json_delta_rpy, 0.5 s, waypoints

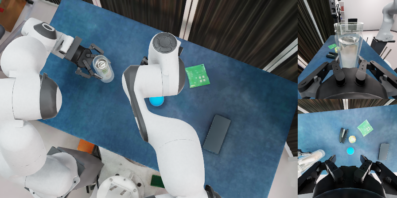R 514 87 244, -3 2 -100, 10 -99 -2, 85. L 436 298 164, 9 -92 -38, -100 -10 0, 59. Camera 218 -64 1473, 16 11 -98, 53 -85 -1

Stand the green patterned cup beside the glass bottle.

{"right": {"position": {"x": 22.3, "y": -14.3, "z": -63.1}, "rotation": {"roll": -1.1, "pitch": -1.4, "yaw": 13.4}}, "left": {"position": {"x": -11.5, "y": 82.4, "z": -15.0}, "rotation": {"roll": -1.9, "pitch": -0.2, "yaw": -1.4}, "grip": 0.23}}
